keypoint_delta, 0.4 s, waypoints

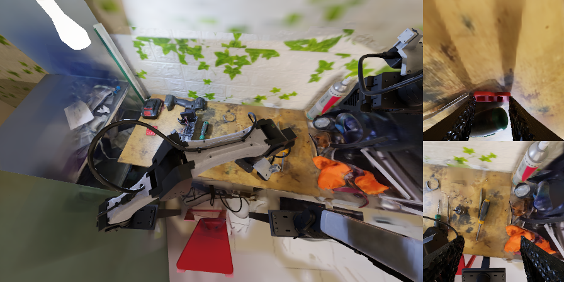R 352 265 226, 2 90 44, 100 1 -7, 71. L 115 542 175, -9 99 9, -63 2 -78, 42. Camera 561, -3 89 45, 100 3 0

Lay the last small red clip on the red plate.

R500501500505499500496499502 L504502495524499525470501460
